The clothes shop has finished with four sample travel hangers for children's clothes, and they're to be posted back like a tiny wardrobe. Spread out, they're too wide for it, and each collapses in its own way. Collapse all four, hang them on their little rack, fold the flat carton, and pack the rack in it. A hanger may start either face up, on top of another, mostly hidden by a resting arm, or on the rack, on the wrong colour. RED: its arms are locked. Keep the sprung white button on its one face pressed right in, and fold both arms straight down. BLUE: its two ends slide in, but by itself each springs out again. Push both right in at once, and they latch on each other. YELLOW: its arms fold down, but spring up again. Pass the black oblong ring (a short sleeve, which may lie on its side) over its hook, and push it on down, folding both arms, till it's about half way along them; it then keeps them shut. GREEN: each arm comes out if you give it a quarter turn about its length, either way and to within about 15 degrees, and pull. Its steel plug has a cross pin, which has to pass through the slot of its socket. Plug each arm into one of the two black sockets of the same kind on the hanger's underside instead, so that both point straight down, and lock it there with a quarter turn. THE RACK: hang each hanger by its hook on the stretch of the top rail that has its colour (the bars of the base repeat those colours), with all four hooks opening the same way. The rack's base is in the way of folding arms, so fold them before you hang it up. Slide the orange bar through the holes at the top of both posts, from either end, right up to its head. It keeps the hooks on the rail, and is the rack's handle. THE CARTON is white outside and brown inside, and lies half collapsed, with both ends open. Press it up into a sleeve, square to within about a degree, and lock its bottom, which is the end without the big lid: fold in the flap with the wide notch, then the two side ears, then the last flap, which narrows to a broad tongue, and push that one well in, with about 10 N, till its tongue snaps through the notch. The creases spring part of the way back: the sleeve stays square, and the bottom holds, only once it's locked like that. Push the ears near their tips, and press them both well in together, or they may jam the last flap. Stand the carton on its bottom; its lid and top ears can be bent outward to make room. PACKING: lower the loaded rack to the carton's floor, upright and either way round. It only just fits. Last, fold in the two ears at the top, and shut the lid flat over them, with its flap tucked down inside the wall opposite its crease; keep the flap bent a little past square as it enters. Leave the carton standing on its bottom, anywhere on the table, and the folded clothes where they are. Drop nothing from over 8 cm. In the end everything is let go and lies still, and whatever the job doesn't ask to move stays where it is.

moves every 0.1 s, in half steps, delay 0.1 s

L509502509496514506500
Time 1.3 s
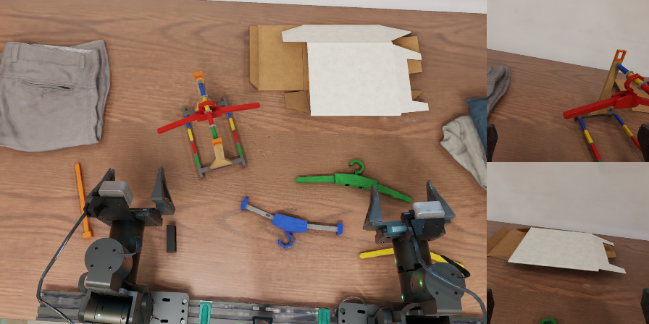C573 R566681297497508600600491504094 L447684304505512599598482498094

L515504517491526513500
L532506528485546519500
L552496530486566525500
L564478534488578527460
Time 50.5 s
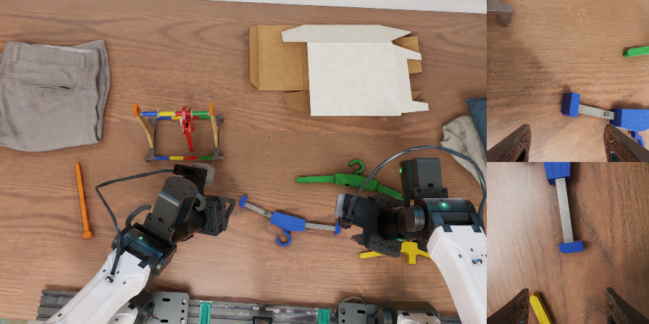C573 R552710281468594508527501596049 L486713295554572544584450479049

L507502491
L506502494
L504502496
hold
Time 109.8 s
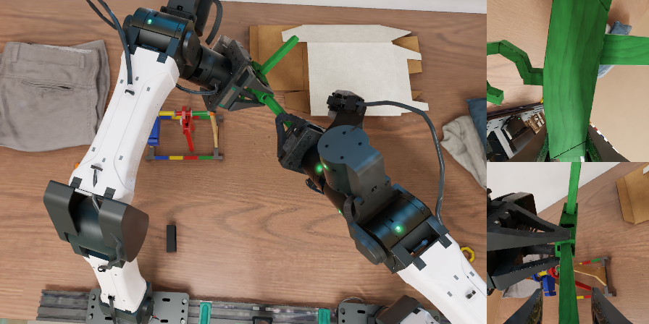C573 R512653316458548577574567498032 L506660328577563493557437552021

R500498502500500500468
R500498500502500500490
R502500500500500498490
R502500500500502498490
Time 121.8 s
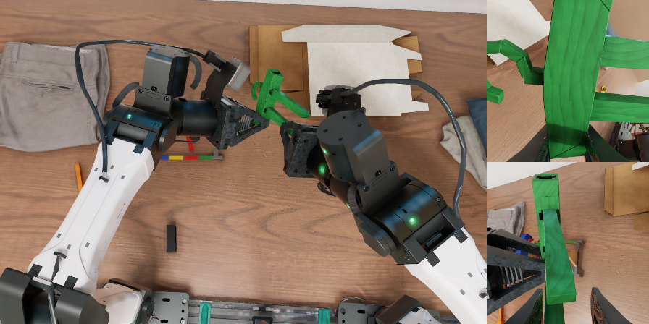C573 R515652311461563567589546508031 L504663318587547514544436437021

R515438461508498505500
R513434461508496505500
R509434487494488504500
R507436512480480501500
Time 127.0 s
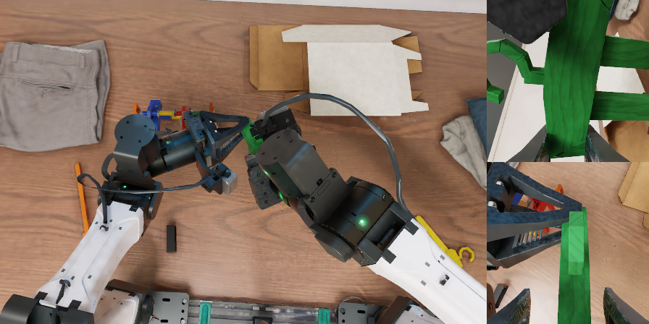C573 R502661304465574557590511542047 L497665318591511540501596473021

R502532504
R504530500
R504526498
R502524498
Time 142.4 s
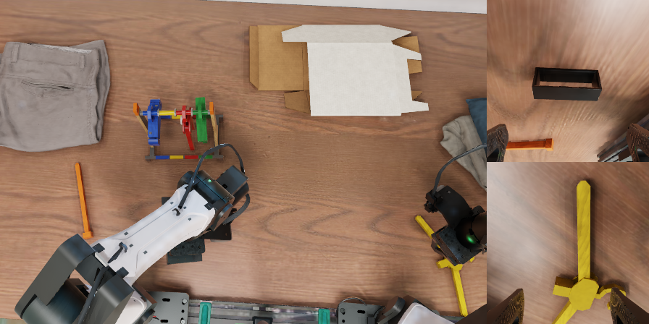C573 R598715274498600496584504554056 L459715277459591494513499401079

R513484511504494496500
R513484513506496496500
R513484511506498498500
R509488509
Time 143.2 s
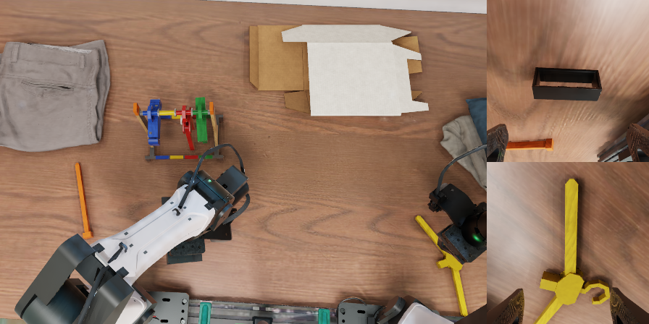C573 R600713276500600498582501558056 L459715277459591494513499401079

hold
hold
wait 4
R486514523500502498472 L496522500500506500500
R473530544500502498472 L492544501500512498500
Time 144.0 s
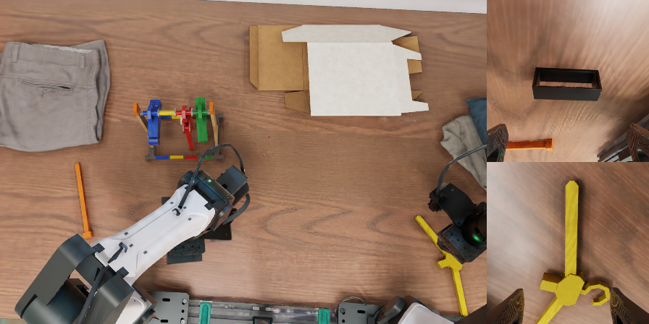C573 R600713276500600498582501558048 L459715277459591494513500401079

R473534540498504500487 L483544491498512502500
R468544530494506502500 L468540478493510509500
R470544528494506500500 L471534482492508507500
R468548526492506503500 L473532486494506506500
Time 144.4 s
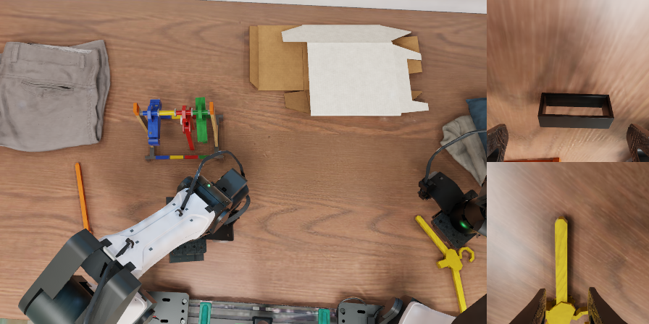C573 R597716284502600501581498558028 L460721279462593498509501400079

R475540510490506503500 L473522484495504508500
R484540497492506503500 L473524484495502508500
R489540493494504500500 L473528486495502508500
R487544487492502501500 L471530484495502508500
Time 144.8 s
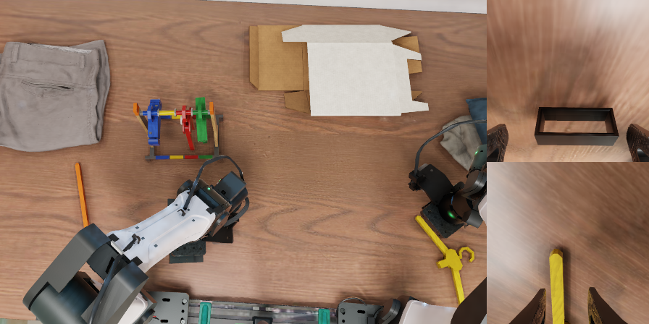C573 R595720288502600501582498557028 L460725279463593499506501400079

R483540481488502503500 L471520484495500508500
R485536481490500503500 L471512484495500508500
R487536483490500503500 L473508486497500508500
R487538481490500503500 L473508486497500508500
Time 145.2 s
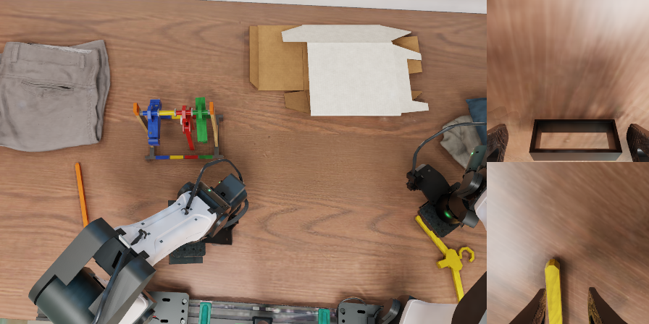C573 R595723289502600501583498556028 L459727278462593498506500400079

R487540481490500503500 L475506486497498508500
R487540479490500503500 L475506488496498506500
R487534479490500503500 L481504491496498506500
R487528479490500503500 L488502495
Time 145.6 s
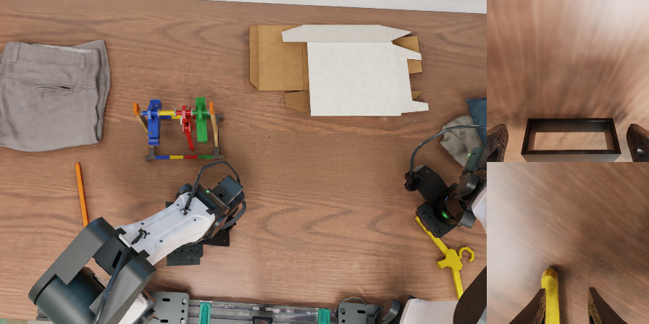C573 R595726289502600501583498556028 L457728277461592497506500400079

R487522481492500501500 L496502498
R487522481492500501500 L496500498
R489518483492500501500
R495512488
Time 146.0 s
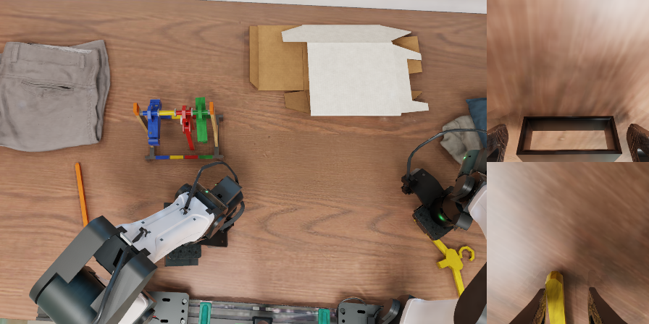C573 R594728287501600499583500556028 L457728277459591497506499400079

R500504494
hold
hold
hold
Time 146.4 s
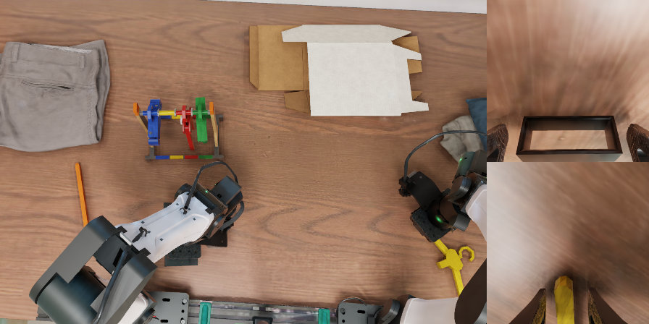C573 R593729286501600497583501556028 L456728277459591497506499400079

hold
hold
hold
R500500502500500500472 L500500500500500500468
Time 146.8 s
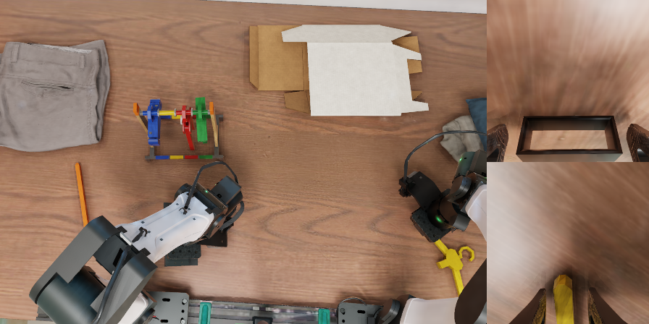C573 R593729286501600497583501556028 L456728277459591497506499400079

R500500502500500500472 L500500498500500500468
R500500502500500500491 L500500500500500500485
R500500500500500502490 L500500500500500500491
R500500500500500502490 L500500500500500498491
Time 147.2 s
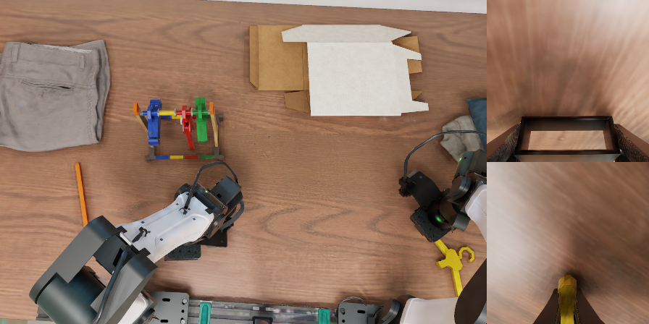C573 R593729286501600497583500556010 L456728277459591497506499400058

L500500500500500500491
R500468500 L502468500
R500434500 L504436500502500498490
R507402514502506502490 L527418518514494475490
R516388523506514500490 L555414542531488450490
R528396552511536507490 L565420544534484436490
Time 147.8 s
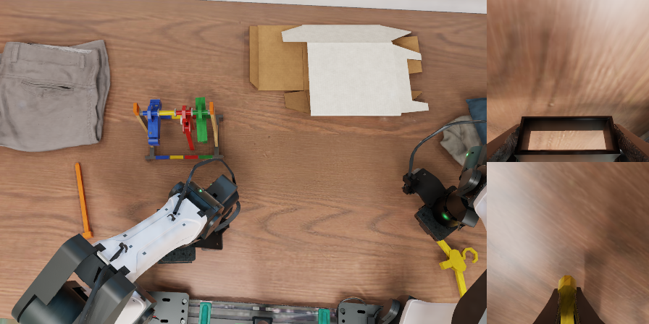C573 R592720285497600493583506556010 L455720276461592497508500400058

R535402574513556515490 L569426535529486430490
R526418584510570525490 L572430533529490426490
R508438584504576534490 L576428533529492424490
R487452579501578538490 L578424533531496422490
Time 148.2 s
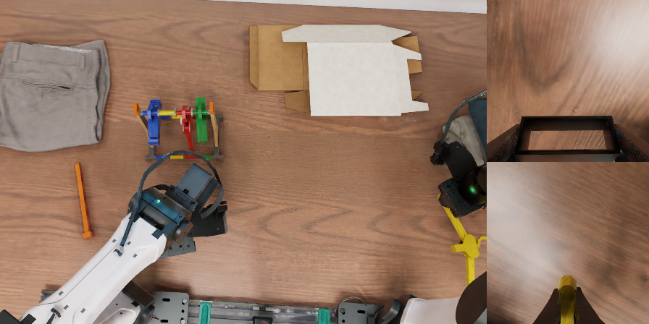C573 R596706295490599496593511535010 L462709281492599512520514403058

R475458578497580538490 L576424529531500422490
R461468569491580539490 L576426525531506424490
R450476564487580539490 L573430515529512426490
R438486554481578539490 L573432511531518428490
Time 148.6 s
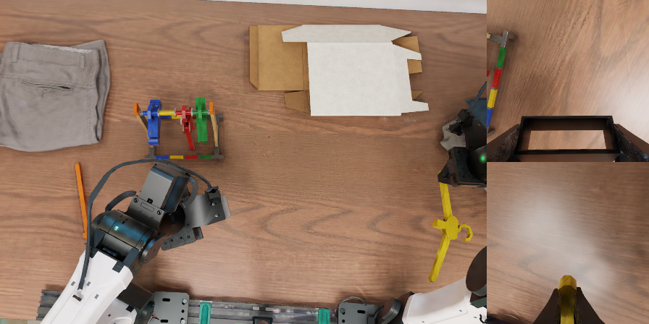C573 R594701304472596498596528497010 L471698288528590534531525408058

R425490549479576540490 L573428511533520430490
R416496538473576540490 L573426507535524433490
R412496532469574540490 L571426505536528435490
R405500523461572541490 L568426503536530437490
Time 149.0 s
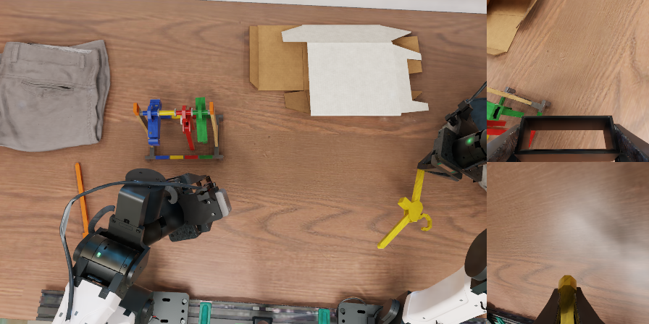C573 R583701310456590499583540460010 L481687295558563551535538414058

R399506513455570543490 L566428501536532441490
R396508505451570543490 L564430500536536447490
R394504503449568542490 L562432498537538453490
R394496497445566540490 L556444498531536462490
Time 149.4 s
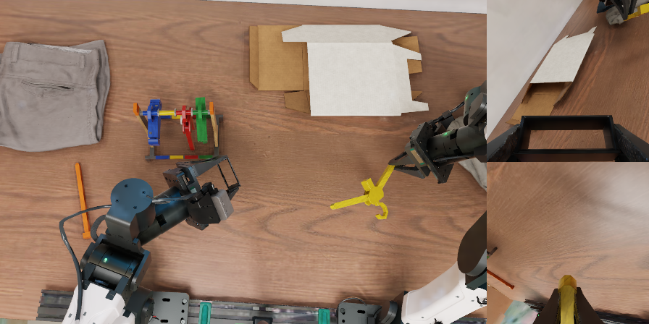C573 R569703311441581497558540428010 L491672300580522556538554425058

R393488493443562540490 L552462496526536470490
R397478489439560540490 L548468495523532478490
R399466489437558538490 L544472493521530483490
R403452487436554536490 L531484488509524489490
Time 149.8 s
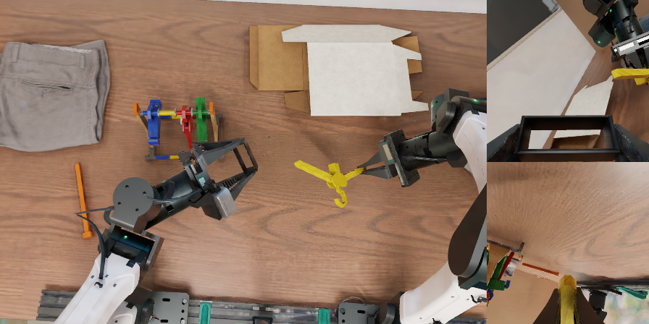C573 R553704308428569493529521407010 L498663304588496547538565434058

R407442482434552535490 L521496485500518496490
R416428480438548532490 L513494483498514498490
R423420481442544532490 L511490483500510496490
R437418482448538528490 L511488485500510496490
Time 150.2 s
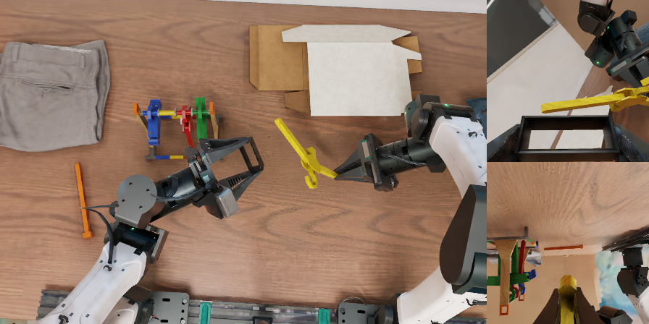C573 R539699304418557490506490401010 L500663304590494543536566434058

R445418482452534525490 L509490487500508496490
R451418481454530525490 L507494489498508498490
R452418477454526525490 L506494494
R467438484467520520490 L504494498
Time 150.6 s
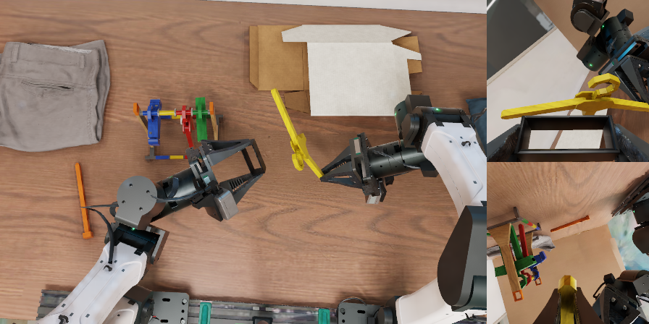C573 R531690301412547490493467406010 L501662302591493540535565432058

R479456491481512515490 L502494500
R490470497491508511490 L502494502
R492474497497504508490 L500494502
R492476499501504508490 L500494502
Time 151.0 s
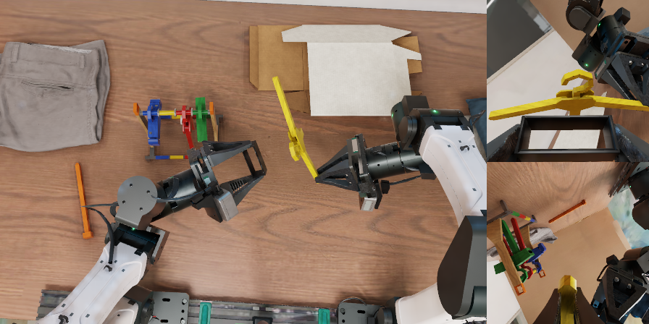C573 R529687300410542491489456411010 L501662302592493538534565432058

R494476498501502508490 L500494504
R494480498502502506490 L500494504
R496488498 L500496502
R498492500
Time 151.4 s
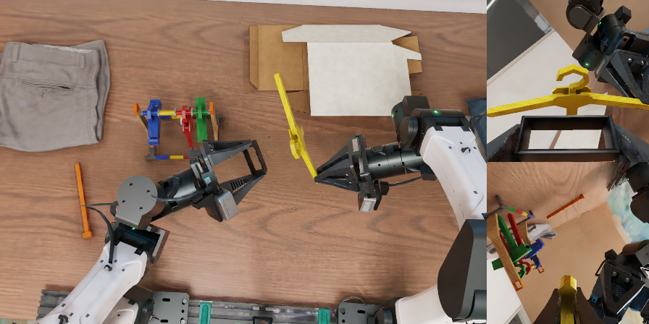C573 R528684300409540491489455412010 L501662302592492538534565432058

hold
hold
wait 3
L519478489502500498490
L540458475502500496490
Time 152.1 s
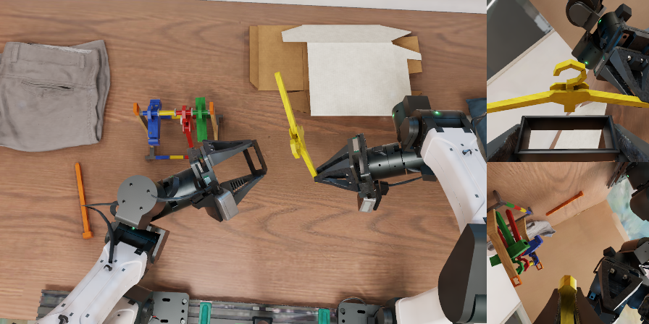C573 R527683300408539492489455411010 L502662301592493538533564431058

L552436468507498491490
L548424475509492487490
L538446495505488490490
L523466510503486492490
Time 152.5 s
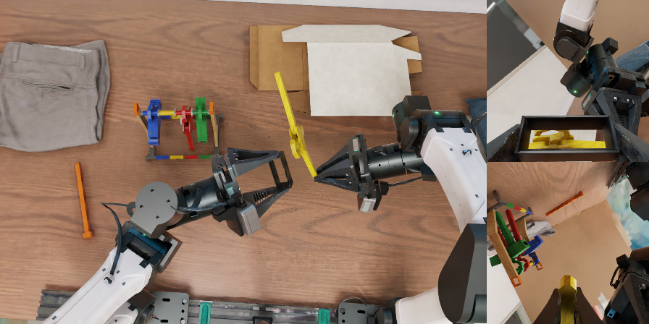C573 R527683300408539492489455411010 L512654294594490532530564430058

L515484519502488496490
L507496518502490498490
L503498518502492498490
L501500518504494498490
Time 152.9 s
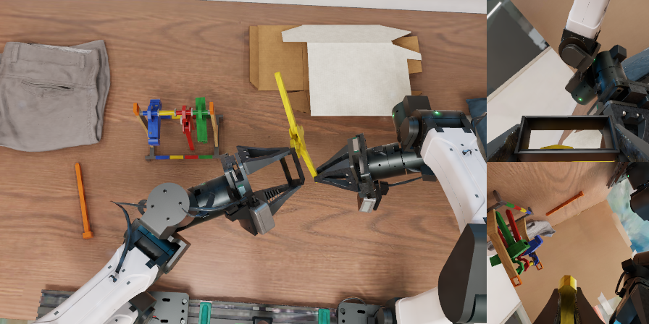C573 R527683300408539492489455411010 L515652295593489534533564430058

L501504520504494498490
L501504520504494498490
L499504518
L497502514
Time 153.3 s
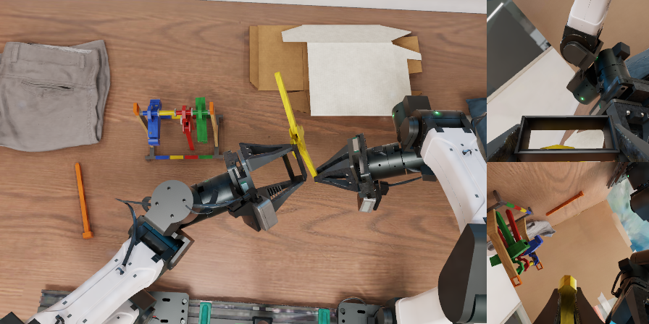C573 R527683300408539492489455411010 L516653297593488535534564431058

L497498510
L495496508
L495496508
L495496508
L495496508
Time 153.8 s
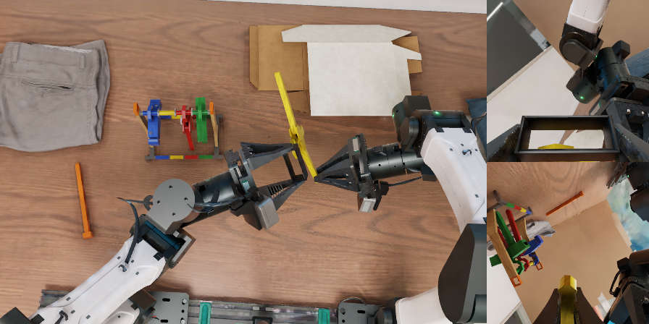C573 R527683300408539492489455411010 L517653297593488535534564431058

L495500508
L496500506
L496502506
L498502504
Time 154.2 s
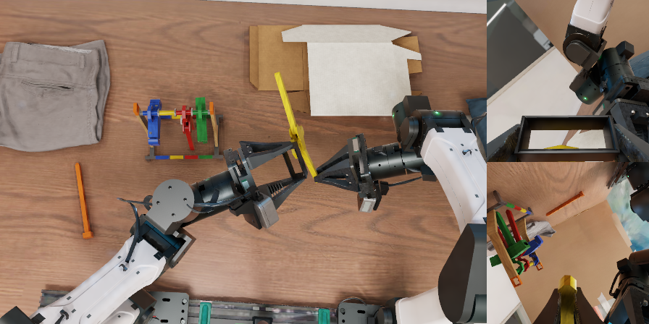C573 R528683300408539492489455411010 L516653298592487536535564432058

hold
hold
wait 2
L498504506
L499506512
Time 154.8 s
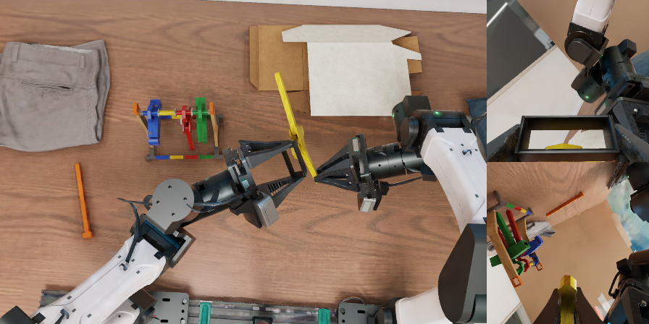C573 R528683300408539492489455411010 L516653298592487537536564433058

L501512516
L505514514
L509516513
L511514511498506500490
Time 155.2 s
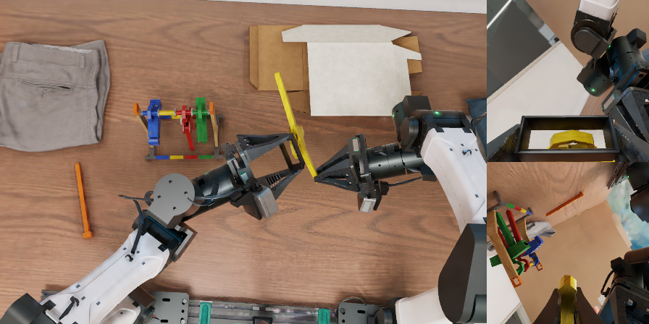C573 R528683300408539492489455411010 L516655302591487539538565434058

L511512507498508500490
L508506503498508500490
L508504503500508500490
L508500501500508498490
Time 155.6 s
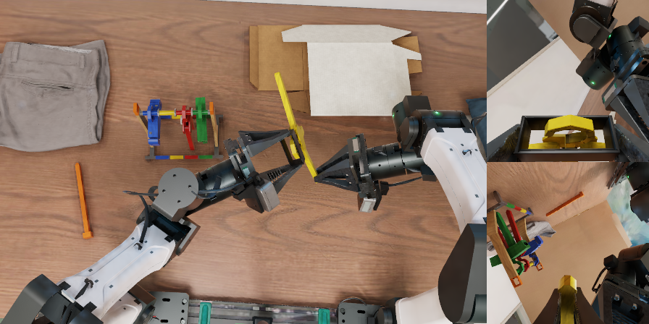C573 R528683300408539492489455411010 L516658305591487539538564433058

L510502503498506500490
L510504501498506500490
L508500499500506498490
L506498498500506498490
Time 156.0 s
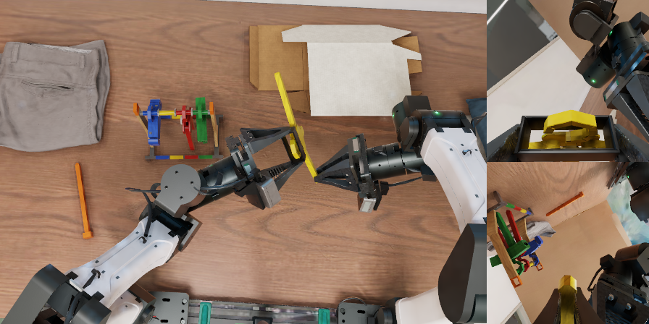C573 R528683300408539492489455411010 L517659306591487539538565434058

L506498496498506500490
L506496494498506500490
L506496494498506500490
L506496494498506500490
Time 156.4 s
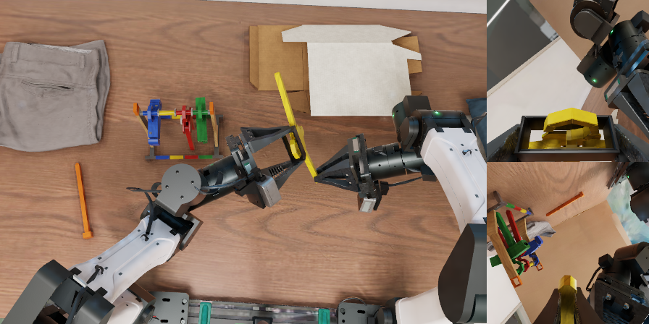C573 R528683300408539492489455411010 L517659307591487539538565434058

L504498494498506500490
L504500494
L502500496
hold
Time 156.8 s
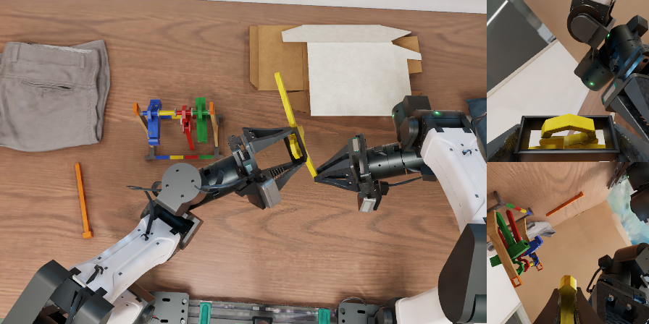C573 R528683300408539492489455411010 L518659306592487537536565433058

hold
hold
L500500504500498498490
L500504506498496498490
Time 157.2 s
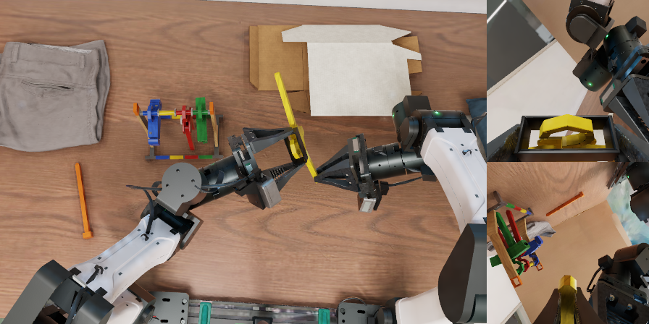C573 R528683300408539492489455411010 L518659306592487537536564432058

L503506508
L503508512
L503508512
L503508512
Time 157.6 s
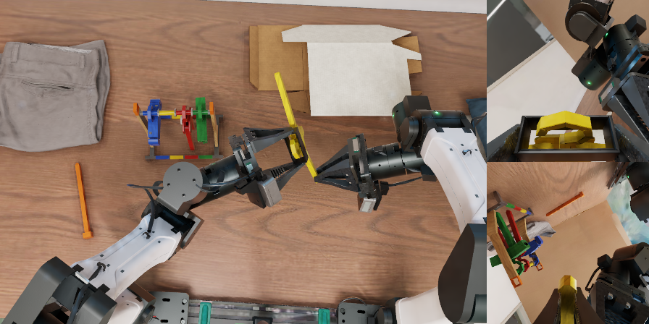C573 R528683300408539492489455411010 L518660306592488537536563431058

R501504512514494503490 L503506510
R502510522528486504490 L503508510
R503512538546478505490 L503506510
R502508552561472506490 L503506510
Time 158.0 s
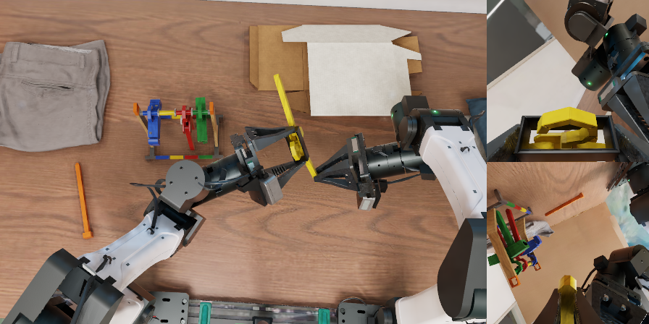C573 R528685301408539491492461408010 L519661307592488537536563431058

R500502556571468507490 L503504510
R498500558577466509490 L503506512
R494496559579464509490 L503510514
R492492557581462508490 L503512514
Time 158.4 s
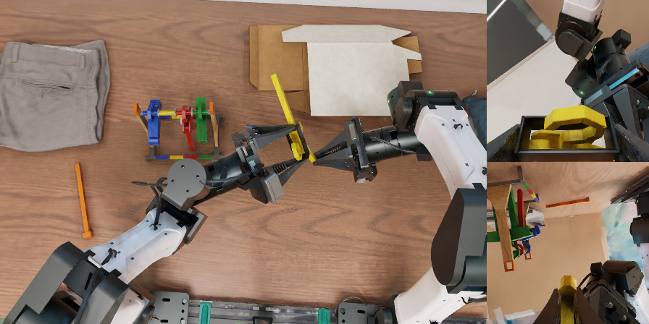C573 R528687310408538490507491401010 L519662309592487537536563432058

R488484555579462509490 L503516518
R486480551579462509490 L503518518
R483478545573466509490 L504524522
R483478539565470508490 L506526522
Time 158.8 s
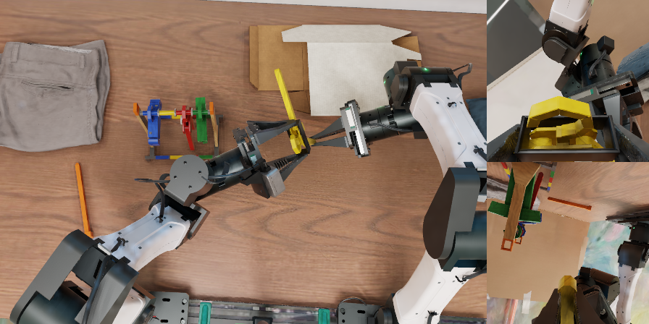C573 R527685318409539487524526407010 L520663311592486538537564433058

R484482529551476507490 L506528526
R488486523538482505490 L506526526
R489488515526486504490 L508530526
R491490511518490505490 L508532526
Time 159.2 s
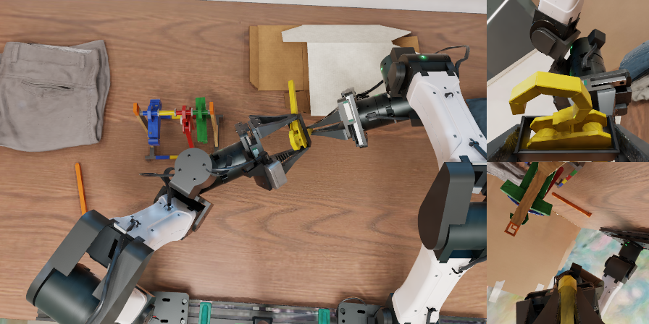C573 R526683322409540487533548419010 L521666315592486538537564433058

R490492507512492503490 L506530528
R490492507510494503490 L504528528
R490492507506496502490 L502520522
R492494507504496502490 L499512512
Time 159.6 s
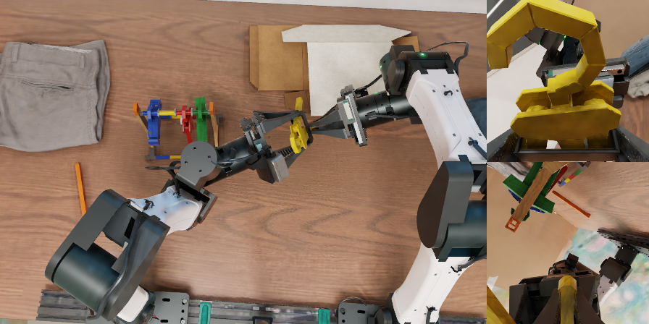C573 R525683323409540487535552422010 L522670319592487537536563431058

R494496504 L498506506
R496498504 L498506504
R496498504 L498504504
R498498504 L498506504
